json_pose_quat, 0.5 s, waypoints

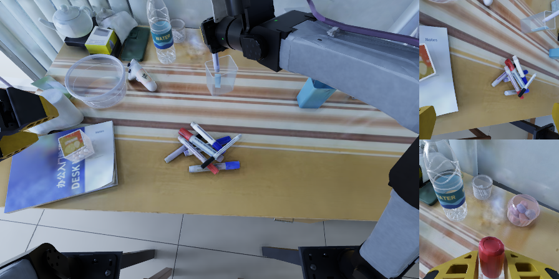R 517 -12 203, 79 34 -50, 42 -91 4, 16. L 247 303 217, 50 -52 -70, 13 -75 65, 93. Camera 56 10 545, 43 -2 -90, -2 -100 1
{"right": {"position": [0.517, -0.012, 0.203], "rotation": [0.088, -0.844, -0.197, -0.490], "gripper": 0.016}, "left": {"position": [0.247, 0.303, 0.217], "rotation": [0.321, 0.909, 0.151, 0.221], "gripper": 0.093}}

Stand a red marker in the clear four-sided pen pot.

{"right": {"position": [0.505, -0.005, 0.138], "rotation": [0.093, -0.839, -0.199, -0.497], "gripper": 0.000}, "left": {"position": [0.247, 0.302, 0.217], "rotation": [0.321, 0.909, 0.150, 0.221]}}
